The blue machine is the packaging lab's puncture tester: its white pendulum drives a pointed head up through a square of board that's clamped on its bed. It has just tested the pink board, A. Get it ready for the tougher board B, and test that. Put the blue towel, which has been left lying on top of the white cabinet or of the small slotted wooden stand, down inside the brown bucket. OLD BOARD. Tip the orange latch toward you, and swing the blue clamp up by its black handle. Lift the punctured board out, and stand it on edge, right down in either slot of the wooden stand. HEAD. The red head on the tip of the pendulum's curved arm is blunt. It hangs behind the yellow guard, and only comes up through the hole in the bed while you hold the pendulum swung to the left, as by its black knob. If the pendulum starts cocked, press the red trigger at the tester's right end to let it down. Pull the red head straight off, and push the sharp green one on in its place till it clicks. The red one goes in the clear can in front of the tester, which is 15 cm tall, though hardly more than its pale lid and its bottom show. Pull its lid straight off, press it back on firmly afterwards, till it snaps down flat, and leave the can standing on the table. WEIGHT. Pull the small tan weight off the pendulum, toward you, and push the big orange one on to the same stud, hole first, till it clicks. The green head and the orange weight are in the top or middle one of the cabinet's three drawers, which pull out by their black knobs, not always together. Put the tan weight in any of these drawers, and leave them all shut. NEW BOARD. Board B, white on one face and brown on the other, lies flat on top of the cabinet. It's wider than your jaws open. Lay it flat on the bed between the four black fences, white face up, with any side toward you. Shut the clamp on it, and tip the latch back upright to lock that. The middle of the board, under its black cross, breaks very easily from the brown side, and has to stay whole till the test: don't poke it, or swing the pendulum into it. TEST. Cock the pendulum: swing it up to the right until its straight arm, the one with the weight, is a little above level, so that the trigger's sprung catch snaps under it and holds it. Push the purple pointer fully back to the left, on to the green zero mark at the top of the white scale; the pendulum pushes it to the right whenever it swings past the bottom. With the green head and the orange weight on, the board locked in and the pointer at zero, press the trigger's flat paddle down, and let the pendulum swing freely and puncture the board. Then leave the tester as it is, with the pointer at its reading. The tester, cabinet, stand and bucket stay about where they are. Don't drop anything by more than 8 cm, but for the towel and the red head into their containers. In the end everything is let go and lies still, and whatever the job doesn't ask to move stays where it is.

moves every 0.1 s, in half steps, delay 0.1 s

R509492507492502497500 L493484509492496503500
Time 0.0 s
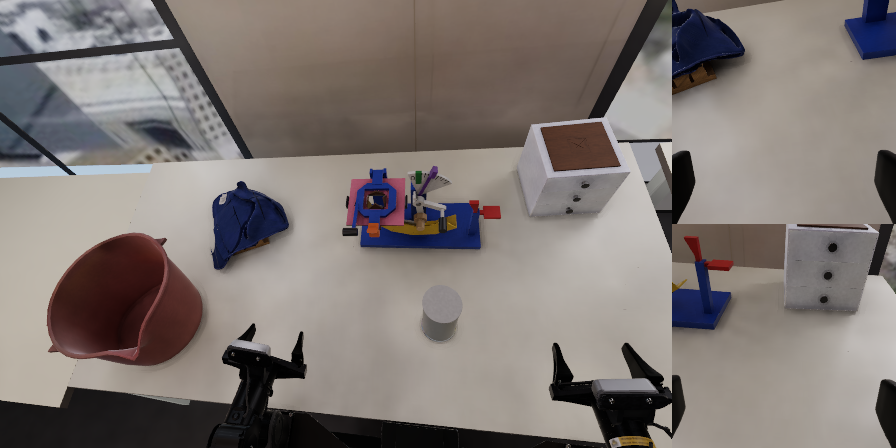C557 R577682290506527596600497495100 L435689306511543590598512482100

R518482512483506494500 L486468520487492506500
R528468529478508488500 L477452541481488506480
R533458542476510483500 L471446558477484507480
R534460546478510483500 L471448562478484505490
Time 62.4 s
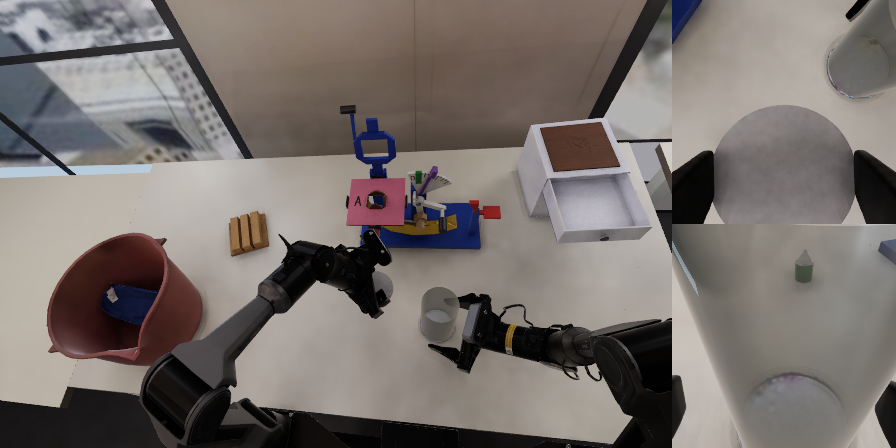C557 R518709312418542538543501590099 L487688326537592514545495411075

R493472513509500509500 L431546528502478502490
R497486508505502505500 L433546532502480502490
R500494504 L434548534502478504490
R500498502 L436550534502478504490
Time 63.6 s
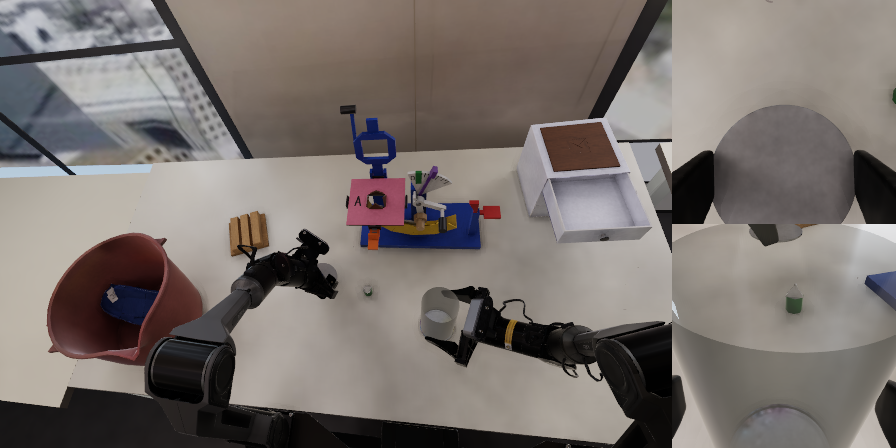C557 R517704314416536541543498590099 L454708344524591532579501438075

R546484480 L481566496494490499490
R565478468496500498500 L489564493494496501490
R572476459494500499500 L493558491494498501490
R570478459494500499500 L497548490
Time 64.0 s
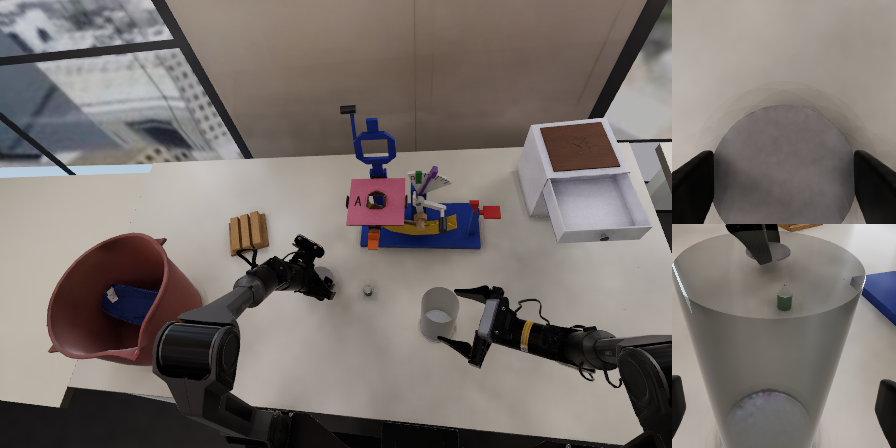C557 R525700313417536543545497589099 L451716345523591534582500443075

R571486483492512499500 L497536488
R573492505492524499500 L497528488
R562496515492526499500 L496522486
R567500520490532499460 L496520486
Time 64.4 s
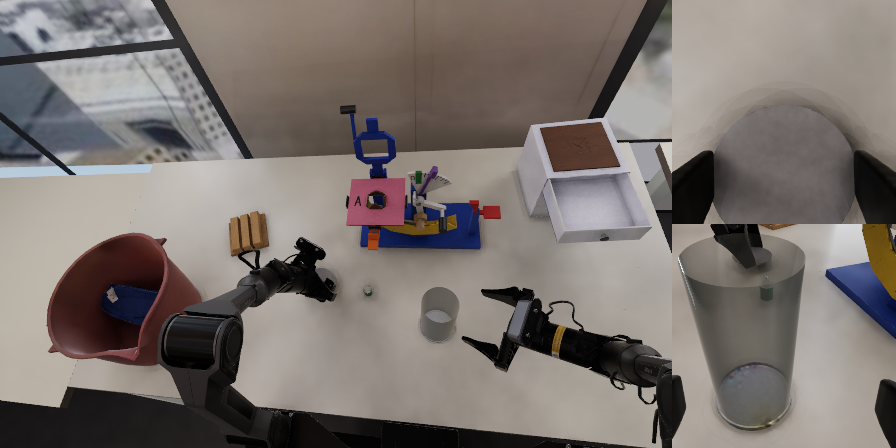C557 R536696312421536549552498585099 L451719345523591534582501443075

R574504525488536497460 L496520484494500501490
R561508519488530497460 L496520484494500501490
R565508520488534499460 L497516488
R575506523488538499460 L499508494
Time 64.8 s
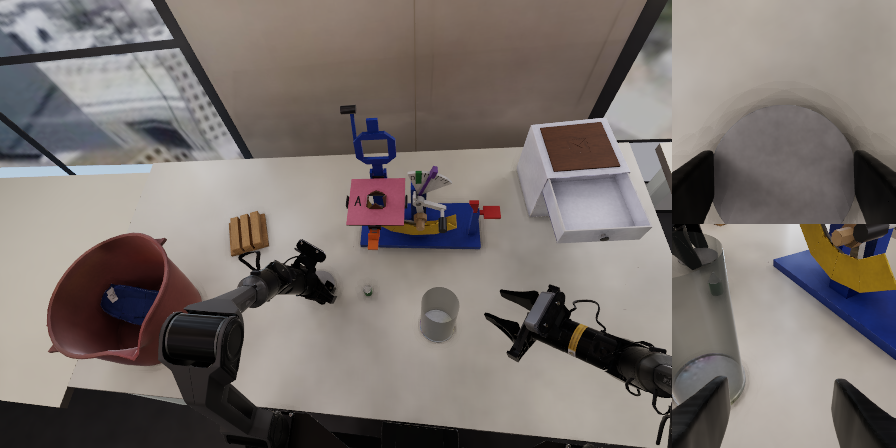C557 R547695316431538561566500575043 L450721344523592532582500443075

R563506519490532499466 L500504498
R567506520488534497482
R575506523487538495500
R569506520489534495500
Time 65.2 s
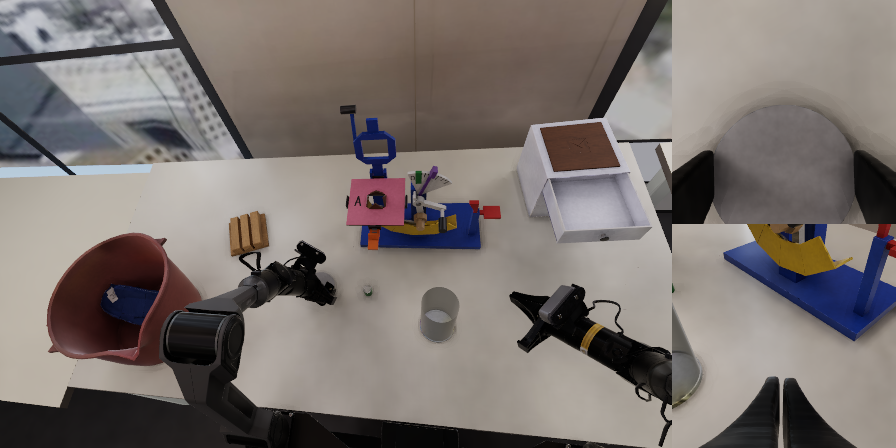C557 R557695319443542571578502562000 L450721344523592532582500443075

R574504527489534495500
R580500533491534493500
R578498533491534493500
R582496530491536495500
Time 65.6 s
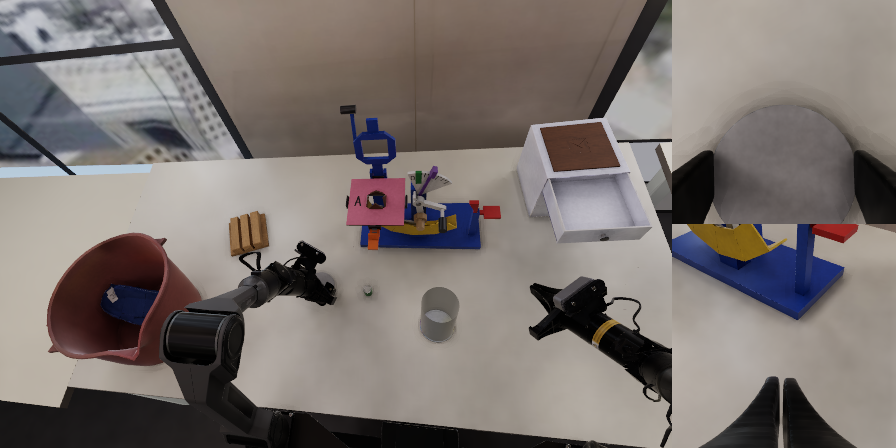C557 R568695324457547577588501548000 L450721344523592532582500443075

R588494530493538495500
R584492528493536495500
R588488528494536497500
R592486525496538498500
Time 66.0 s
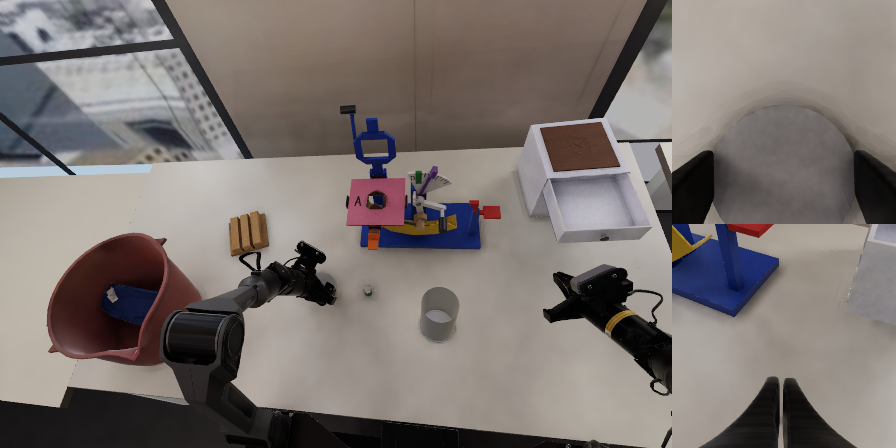C557 R578694328472550582594500533000 L450721344523592532582500443075

R587486522496536498500
R587484522496538498500
R589480523496540500500
R577484519498534500500
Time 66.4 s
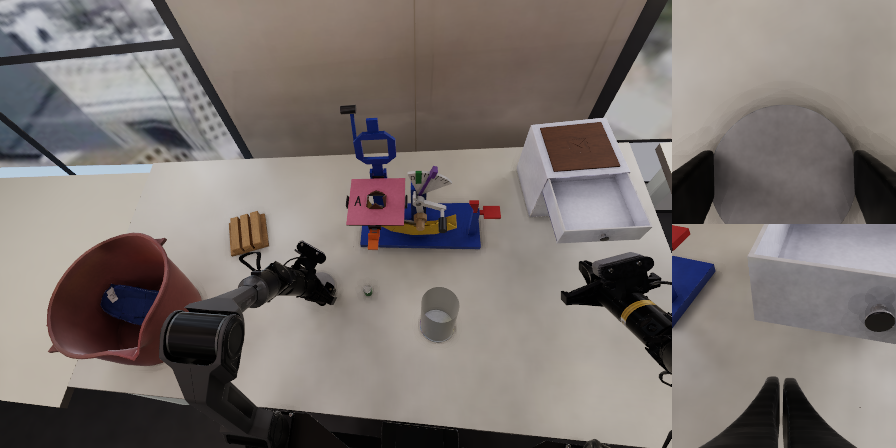C557 R592691332490552585599499513000 L450721344523592532582500443075

R560488531498526500500
R546494545498518500500
R532500563498512502500
R517504575498508502500
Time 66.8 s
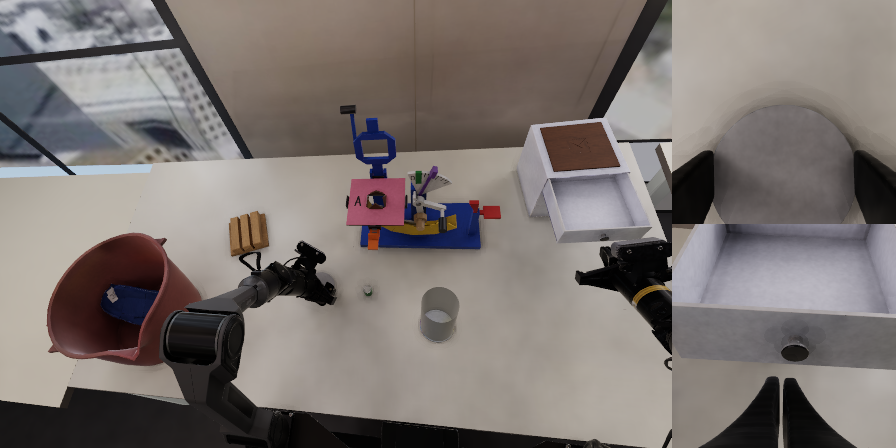C557 R601688338501551586600498500000 L450721344523592532582500443075

R510504581
R508504586
R508504582
R508504582
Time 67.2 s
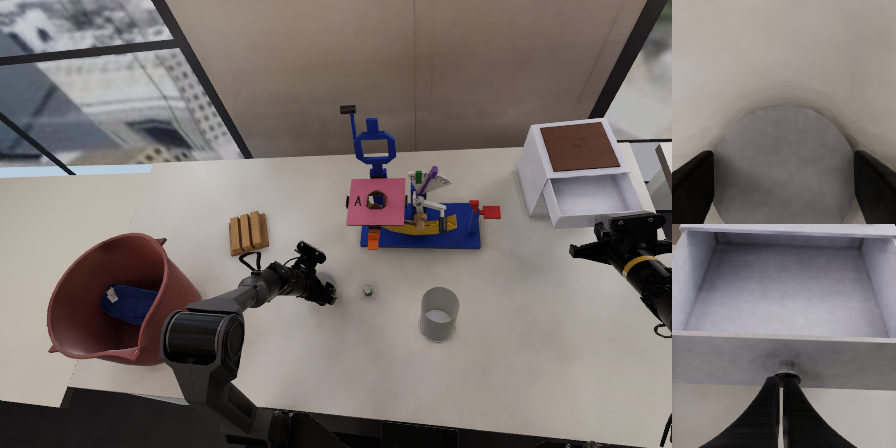C557 R603688352502551586600498498000 L450721344523592532582500443075

R507504578
R508504569
R507506545
R506506536
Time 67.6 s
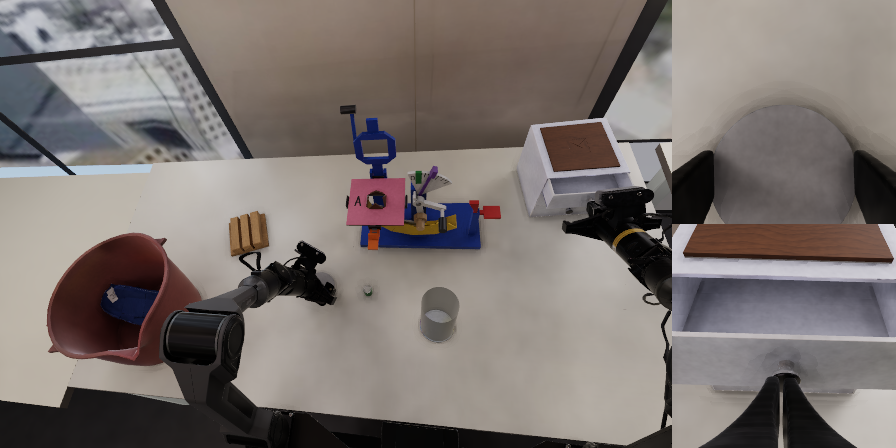C557 R603688364502551586600499498000 L450721344523592532582500443075

R506506534
R506506534
R505506526
R507506521
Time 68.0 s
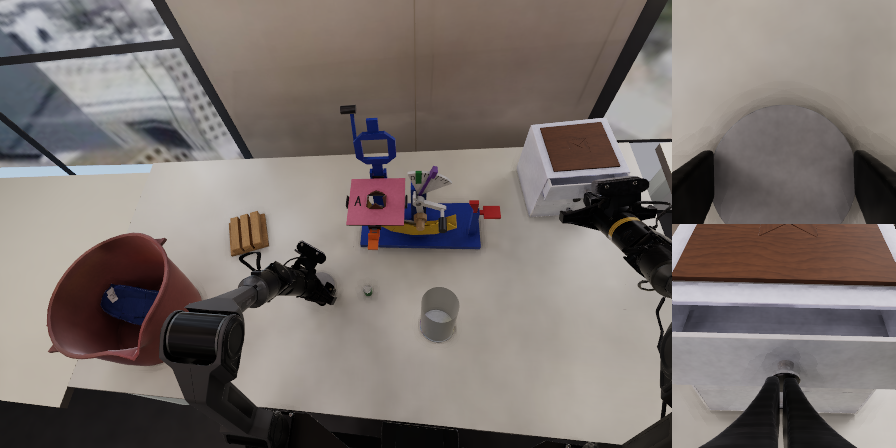C557 R603687369502551586600499497000 L450721344523592532582500443075

R506506519
R504506520
R506506519
R506506519
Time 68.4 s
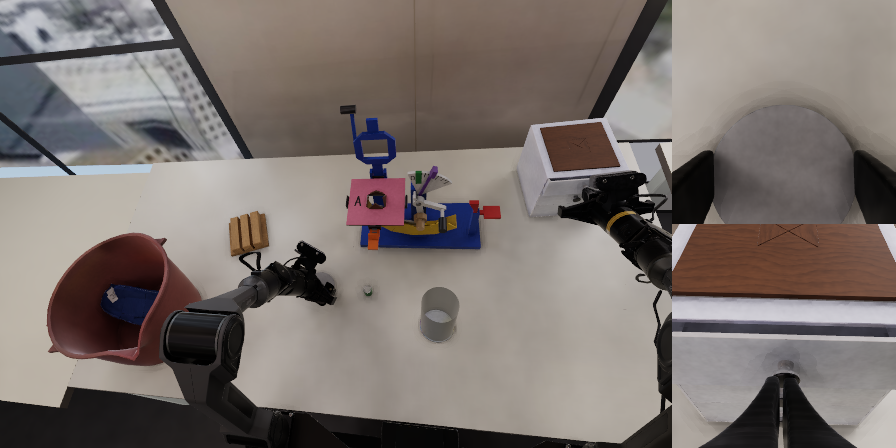C557 R604687372502551586600500498000 L450721344523592532582500443075

R506506515
R505506509
R505506505
R504506503
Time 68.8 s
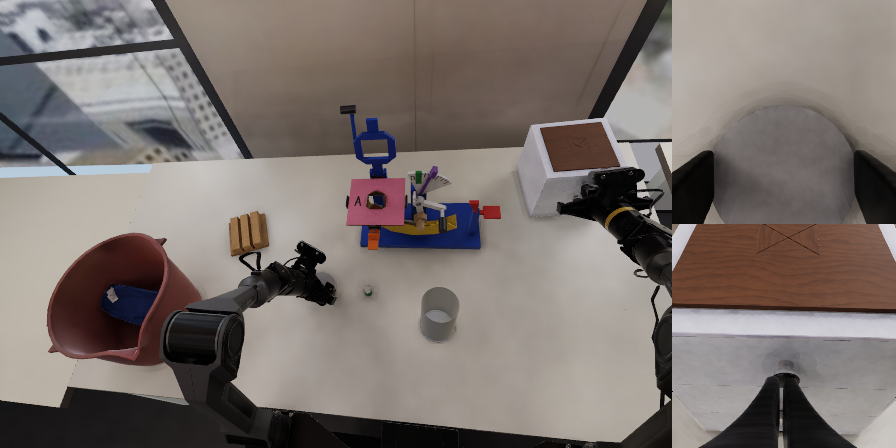C557 R604687374502551586600500498000 L450721344523592532582500443075

R505506505
R504508503
R504506503
R504506502
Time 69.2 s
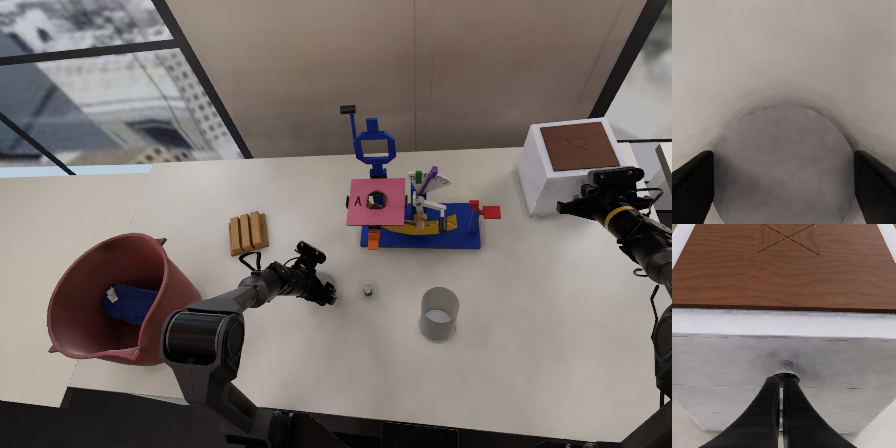C557 R604687374503551586600499497000 L450721344523592532582500443075

R502506502
R502506500
R502506500
R502506500
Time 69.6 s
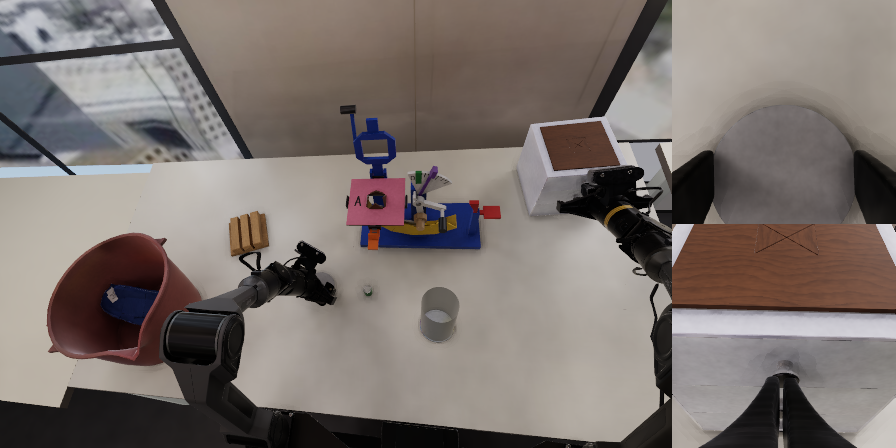C557 R604687375503552586600499497000 L450721344523592532582500443075

R502506498
R502504498
R502504498
R500504498
R502504498
R500504498
R500504498
R504502479 L500500500500500500525
R505498461 L500500500500500500525
R501510462494500503500 L500500500500500500520
R503506471494498503500
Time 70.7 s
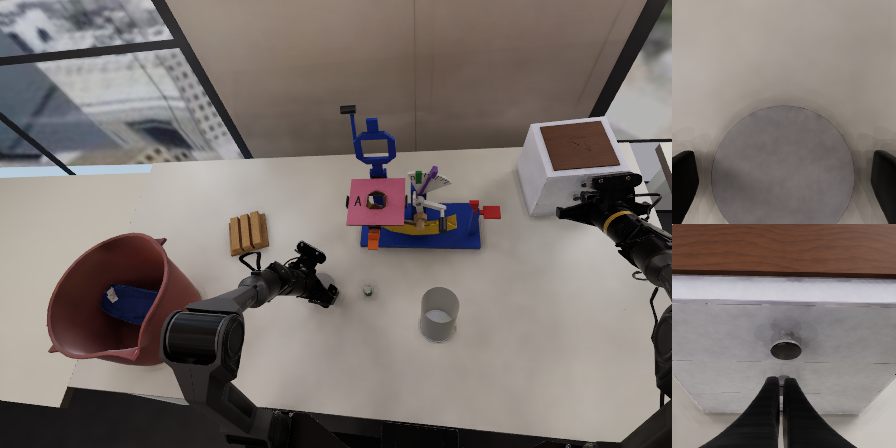C557 R604691371503555584600499496000 L450721344523592532582500443097

R499512488492498501538
R498522496488498499538
R498514500492498499526 L500478500
R498500504498498498507 L502456498
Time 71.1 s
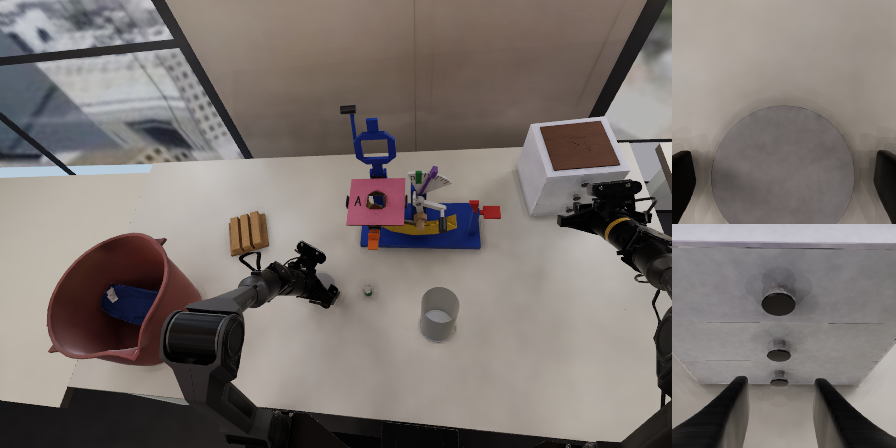C557 R605697369503561579600500496035 L450721344523592532582500443099

R497484506 L513430508505490495500
R495478507 L525414521513480490500
R495476507 L534418530518468486460
R495478507 L538428532520464481460
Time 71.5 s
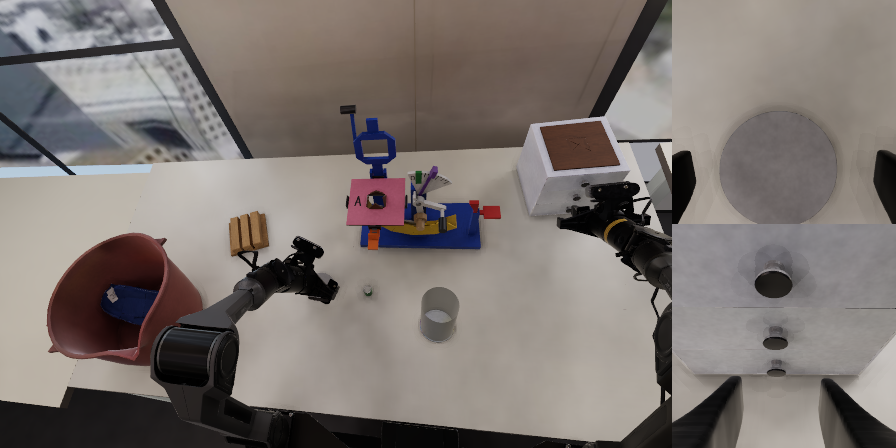C557 R605698368503563578600500496038 L452713344522591535586498449092

R497480504 L538438532521462477460
R497482504 L536442532523462475475
R496486502 L536446528523462473488
R496490502 L533452520521462471500
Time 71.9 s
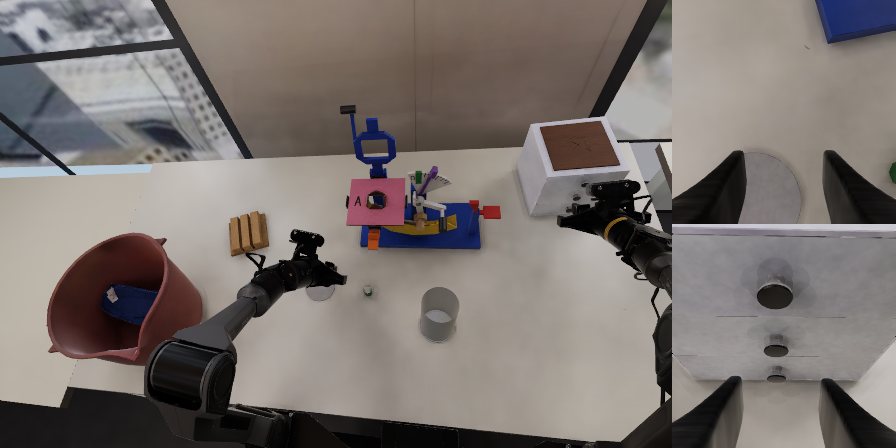C557 R605697369504562579600499496038 L457706348523585547594493465043

R496496500 L530454517518464470500
L528454515518466470500
L528456513518468468500
L526458511520468465500
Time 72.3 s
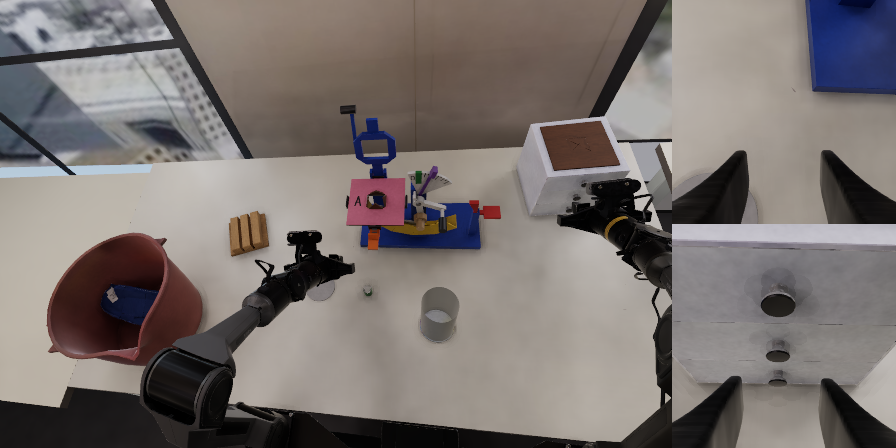C557 R605696369503561579600499497038 L463700350525576560597479487040

L523458509518468464500
L521458510518468462500
L519460510517470460500
L519460508517472458500
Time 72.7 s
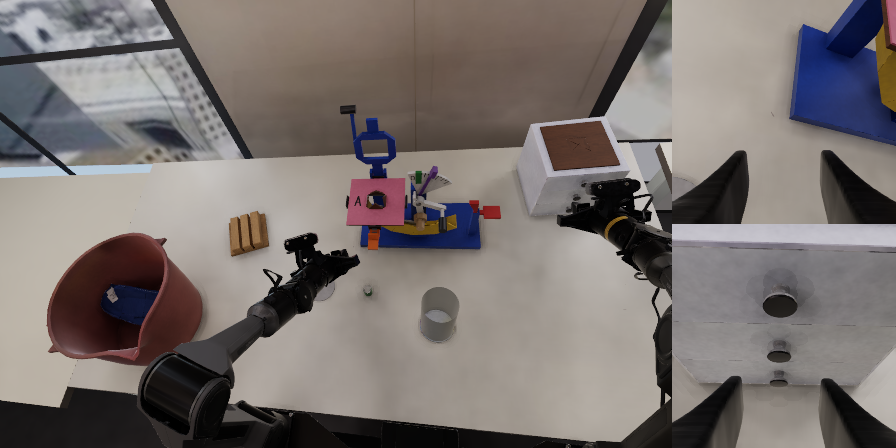C557 R605696369503561579600499497038 L466696351526567570593462502040

L517460508519476457500
L519460508519478457500
L519460508519480455500
L519460508517482456500
